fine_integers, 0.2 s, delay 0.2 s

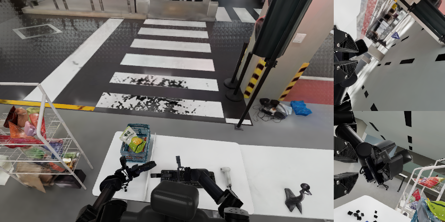R 355 138 212, -11 99 0, 41 4 -91, 17. L 416 139 260, 30 -91 27, -78 -8 62, 15. Camera -101 31 1332, 69 3 -72, 6 -100 2
35481,13795,21169,-15229,-4119,-2475,1746,41624,13894,25997,13142,-3736,10162,1508

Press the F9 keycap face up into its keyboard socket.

37242,11200,21977,-15620,-1917,-281,1822,40338,16617,25157,11977,-5941,12087,0
